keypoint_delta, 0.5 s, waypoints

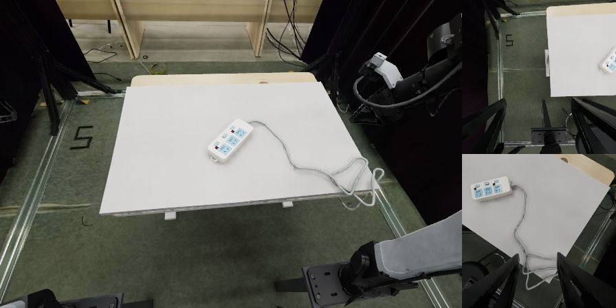R 348 350 370, -32 89 31, 74 3 67, 58. L -373 248 219, -6 88 47, 100 2 10, 98. Camera 551, 6 83 55, 100 -7 0

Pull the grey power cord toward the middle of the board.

R503490492503505502513501504 L500500500
